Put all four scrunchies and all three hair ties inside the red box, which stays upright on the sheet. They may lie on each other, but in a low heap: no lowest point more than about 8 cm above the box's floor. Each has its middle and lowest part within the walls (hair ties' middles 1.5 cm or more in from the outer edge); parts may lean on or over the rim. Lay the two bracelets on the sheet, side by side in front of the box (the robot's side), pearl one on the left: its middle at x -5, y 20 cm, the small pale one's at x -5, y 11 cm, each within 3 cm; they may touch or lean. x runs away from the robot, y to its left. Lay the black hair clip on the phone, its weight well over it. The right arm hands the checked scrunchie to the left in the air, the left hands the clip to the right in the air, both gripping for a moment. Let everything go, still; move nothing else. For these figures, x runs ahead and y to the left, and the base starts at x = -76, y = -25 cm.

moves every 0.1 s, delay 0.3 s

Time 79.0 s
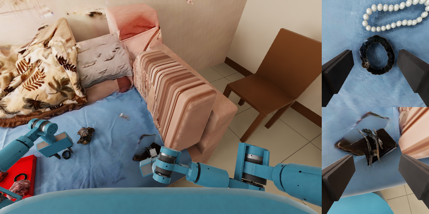C547 R498687335489581557594490532058e581632290 L365716352499600501583500556054e360631277 E500548

L500495500500500500460
L500489500500500500460
L500482500
L500476500
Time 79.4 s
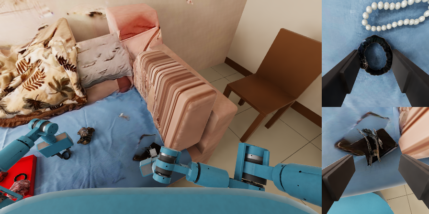C547 R498687335489581557594490532058e581632290 L366716352500600501582500557041e361631277 E500548

L500480501
L499485501
L500493500
hold
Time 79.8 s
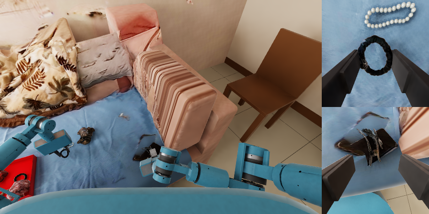C547 R498687335489581557594490532058e581632290 L366709352499600500583500556041e359630277 E500548

hold
hold
L492499497
L485498494
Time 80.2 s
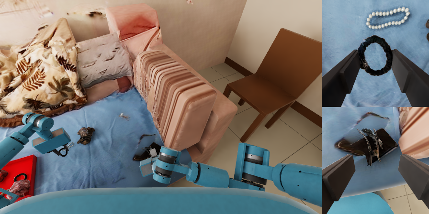C547 R498687335489581557594490532058e581632290 L366706352499600500583500556041e358630276 E500548

L472498488
L461497484
L452496480
L446495477
L444494477
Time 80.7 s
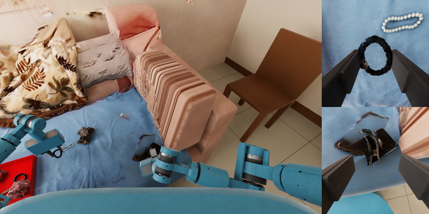C547 R498687335489581557594490532058e581632290 L357705348500600501583500556041e353628273 E500548

L445494477
L448499477
L450503478e487492486
L471515487e499501495
